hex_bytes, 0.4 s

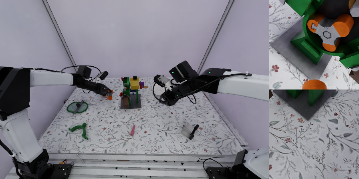R 145 401 369, -38 83 42, 71 -2 70, 48. L -180 457 495, 79 57 21, 53 -48 -70, 26. Camera 598, -1 67 74, 100 2 0

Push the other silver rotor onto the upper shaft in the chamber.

8008008008008008007B597B86588E58F970A78FFF
